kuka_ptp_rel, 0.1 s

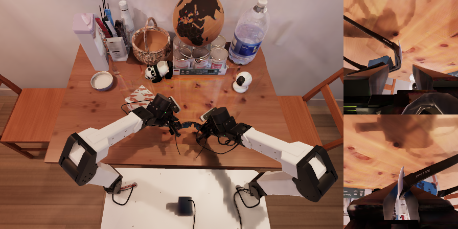R joints 37 79 41 -13 -6 -1, 255 -67 103, 42 49 -76, -68 72 9, 9. L joints -39 82 55 -25 18 13, 256 33 137, 26 -58 -77, 85 51 -10, 38. Camera -138 40 942, 48 3 -88, 4 -100 -1

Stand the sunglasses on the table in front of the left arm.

R: GRIP(0.0)
L: PTP_REL {A1 -0.32, A2 1.75, A3 -0.39, A4 2.47, A5 0.30, A6 -0.30}
L: GRIP(32.4)
